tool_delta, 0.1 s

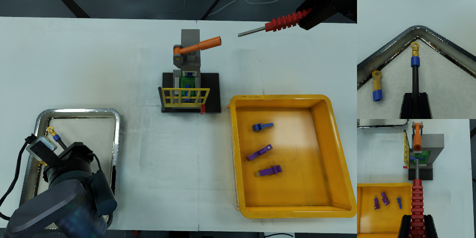R 218 261 261, -41 91 -1, 0 1 100, 16. L -305 554 66, -51 68 53, 72 0 70, 9. Camera 612, 1 96 29, 100 -1 0

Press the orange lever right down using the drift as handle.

R500500500500500500484 L500500500500500500491
